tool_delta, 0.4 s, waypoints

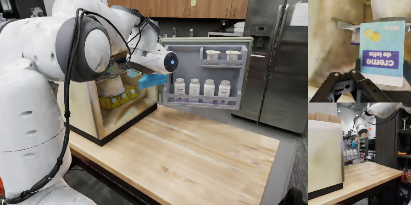R -107 263 974, -47 23 85, -87 -1 -48, 65. Camera 622, -2 44 90, 100 4 0

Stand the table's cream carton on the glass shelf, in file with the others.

R483529557489484497460
